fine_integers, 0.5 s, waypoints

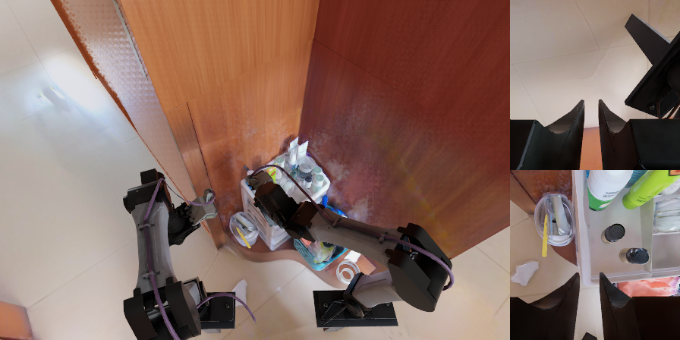R 262 9 347, 66 30 -69, 53 -83 16, 19. L 158 271 382, 10 -23 -97, -89 -46 2, 13. Camera -146 43 1160, 57 1 -82, -1 -100 -2
26219,950,34724,-26703,-8836,-12095,1923,15786,27060,38244,25464,-15464,3097,1319

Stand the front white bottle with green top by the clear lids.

32081,-7421,37004,-27018,-7244,-11667,3108,15790,27061,38244,25467,-15470,3106,1232
